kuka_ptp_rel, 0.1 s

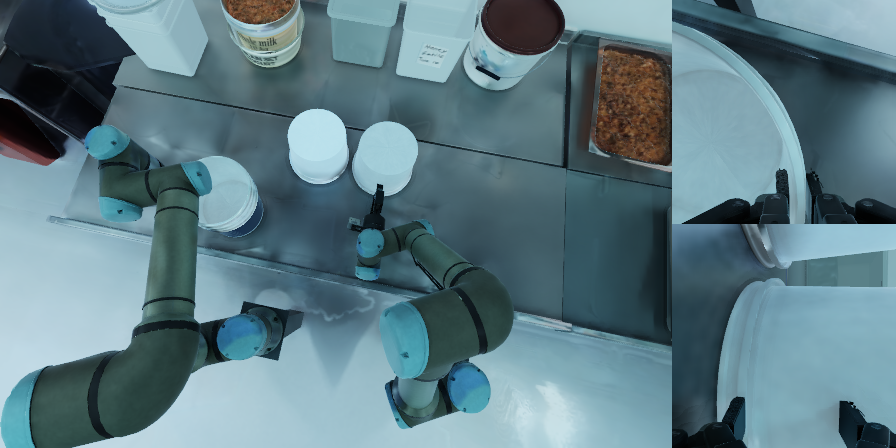R joints 118 -61 117 -42 115 -82, 548 5 58, 97 3 -23, 23 -1 97, 66. L joints 113 -94 111 -108 -91 9, 357 603 214, 0 -1 -100, -26 97 -1, 14. Camera 136 73 1110, 24 5 -97, 20 -98 0

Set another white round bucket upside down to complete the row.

R: PTP_REL {A1 0.05, A2 -0.60, A3 -0.45, A4 2.69, A5 -0.11, A6 0.77}
R: GRIP(65.9)
L: PTP_REL {A1 -0.01, A2 -0.55, A3 -2.02, A4 2.61, A5 0.01, A6 -0.01}
L: GRIP(0.0)
